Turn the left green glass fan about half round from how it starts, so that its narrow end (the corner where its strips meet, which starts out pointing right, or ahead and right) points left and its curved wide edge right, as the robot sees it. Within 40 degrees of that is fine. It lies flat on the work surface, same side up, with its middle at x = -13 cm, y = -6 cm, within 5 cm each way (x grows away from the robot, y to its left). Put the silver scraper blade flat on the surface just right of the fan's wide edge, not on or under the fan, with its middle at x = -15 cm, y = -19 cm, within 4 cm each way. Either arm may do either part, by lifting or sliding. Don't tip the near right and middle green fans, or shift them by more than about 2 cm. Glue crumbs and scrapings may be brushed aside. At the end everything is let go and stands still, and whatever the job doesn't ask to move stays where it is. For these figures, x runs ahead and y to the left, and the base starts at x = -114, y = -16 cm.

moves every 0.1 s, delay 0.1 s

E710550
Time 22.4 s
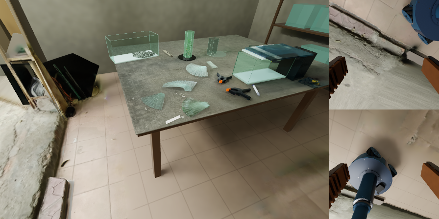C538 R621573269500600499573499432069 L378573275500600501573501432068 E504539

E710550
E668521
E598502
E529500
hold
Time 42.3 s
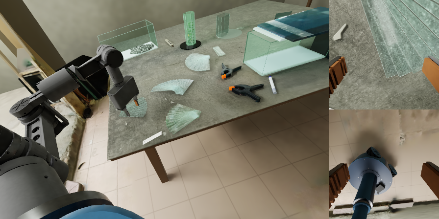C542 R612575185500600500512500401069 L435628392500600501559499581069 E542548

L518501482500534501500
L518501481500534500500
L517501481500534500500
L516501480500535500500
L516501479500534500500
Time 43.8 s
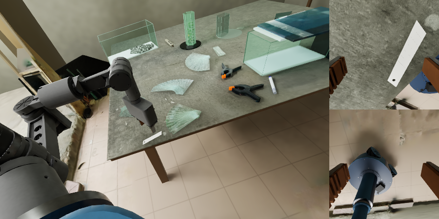C542 R612575185500600500512500401069 L454630362500600501570500429069 E542548

L503501488500517501500
L503501489500514501500
L503501491500511500500
L502501494500508500500
L500500497500504500500
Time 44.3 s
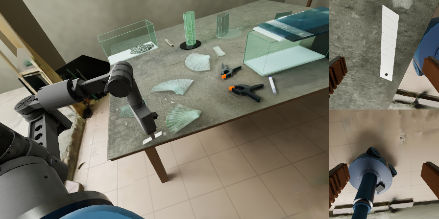C542 R612575185500600500512500401069 L456631357500600501548501413069 E542548

hold
hold
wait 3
L501504500499501500495
L501507500499501500495
L501509500500500500493
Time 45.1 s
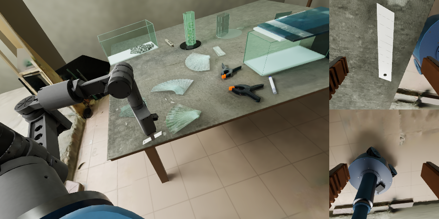C542 R612575185500600500512500401069 L456632356500600500546500411066 E542548

L501510500500500500493
L500507499500500500493
L500506500500500500493
L500508500500500500493
L500507500500500500493
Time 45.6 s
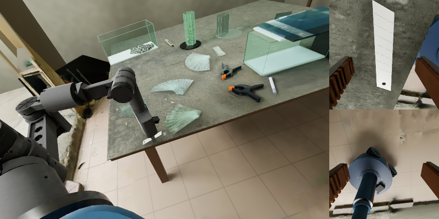C542 R612575185500600500512500401069 L456636356500600500545500411055 E542548

L500506500500500500493
L500506500500500500493
L500504500500500500493
L500503500500500500493
L500503500500500500493
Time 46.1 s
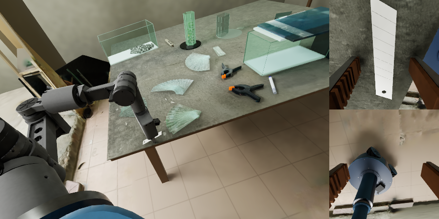C542 R612575185500600500512500401069 L456638356500600500545500411043 E542548

L500502500500500500493
L500501500500500500493
L500500500500500500493
L500500500500500500493
L500500500500500500493
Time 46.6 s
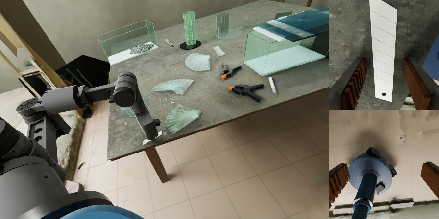C542 R612575185500600500512500401069 L456639356500600500545500411031 E542548

L500500500500500500493
L500500500500500500493
L500500500500500500493
L500500500500500500493
L500500500500500500493
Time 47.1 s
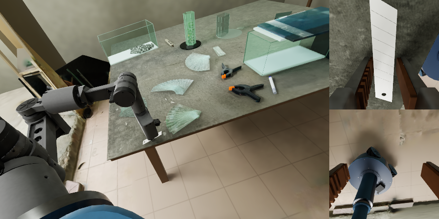C542 R612575185500600500512500401069 L456639356500600500545500411019 E542548

L500500500500500500493
L500500500500500500493
L500500500500500500495
L500500500500500500495
L500496500500500500507
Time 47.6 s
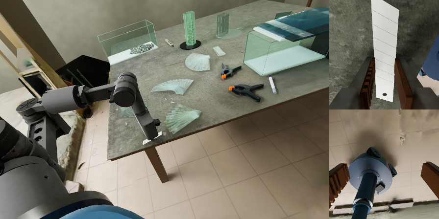C542 R612575185500600500512500401069 L456639356500600500545500411017 E542548

L500491500
L500488500
L500486500
L500492501
L500498501
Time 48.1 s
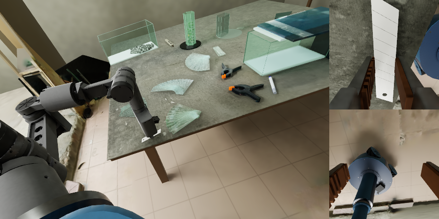C542 R612575185500600500512500401069 L457635356500600500545500411017 E542548

hold
hold
L501500502500499500500
L503500510500495500500
L505500520500490500500
L507499529500485500500
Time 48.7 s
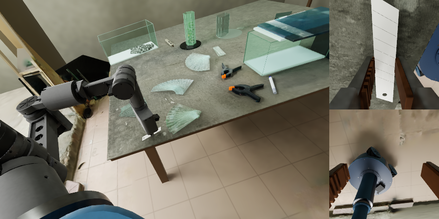C542 R612575185500600500512500401069 L457634359500600500550500414017 E542548

L508499536500481500500
L508500540500478500500
L507500542500476500500
L506500542500476500500
L505500541500475500500
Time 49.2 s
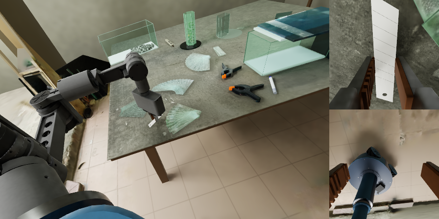C542 R612575185500600500512500401069 L461634379500600500580500440017 E542548

L503500538500476500500
L502500534500478500500
L501500529500480501500
L500500523500483501500
L500500516500488500500
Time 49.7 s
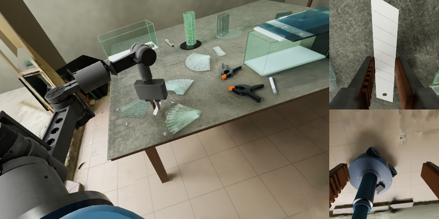C542 R612575185500600500512500401069 L462634398500600500597500478017 E542548

L500500509500493500500
L500500503
hold
hold
hold
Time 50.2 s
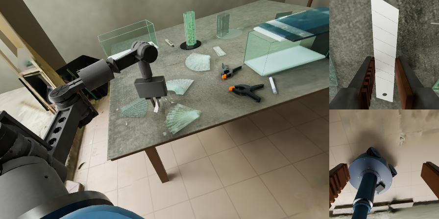C542 R612575185500600500512500401069 L462634401500600500599500487017 E542548

hold
L500505500
L500510500
L500511500
L500509500
L500507500
L500506500
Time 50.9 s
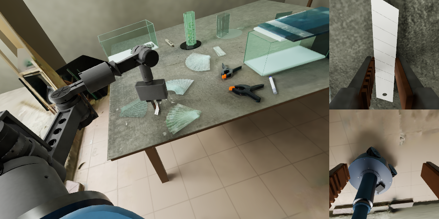C542 R612575185500600500512500401069 L461638401499600500599500487017 E542548

L500503500500500500516
L500500500500500500516
L501500500500500500505
hold
hold
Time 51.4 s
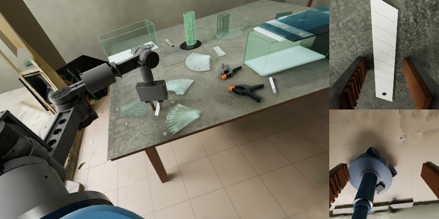C542 R612575185500600500512500401069 L461639401499600500599501487033 E542548

hold
L500496500
L500492500
L500489500
L500487500
L500487500500500500518
L501487500500500500518
L501486500500500500522
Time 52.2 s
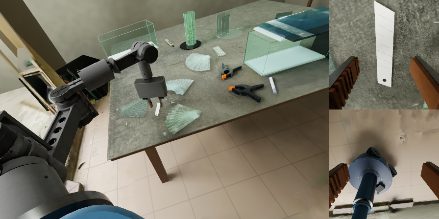C542 R612575185500600500512500401069 L461633401499600500599501487048 E542548

L500486500500500500518
L500490500500500500505
L501490500
L501487500
L501490500
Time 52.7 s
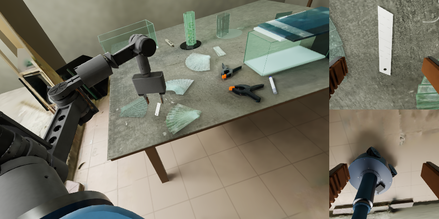C542 R612575185500600500512500401069 L461627401499600500599501487068 E542548

L500496500
hold
hold
hold
hold
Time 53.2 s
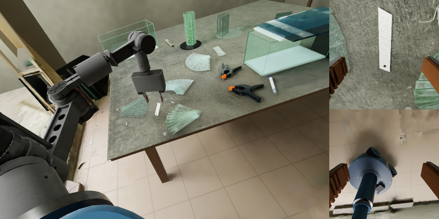C542 R612575185500600500512500401069 L461625401499600500599501487068 E542548

hold
hold
hold
hold
hold
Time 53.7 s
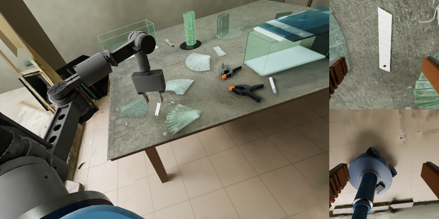C542 R612575185500600500512500401069 L461625401499600500599501487068 E542548

hold
hold
hold
hold
hold
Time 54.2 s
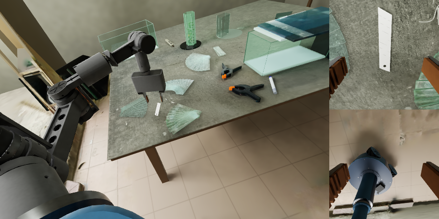C542 R612575185500600500512500401069 L461625401499600500599501487068 E542548

done
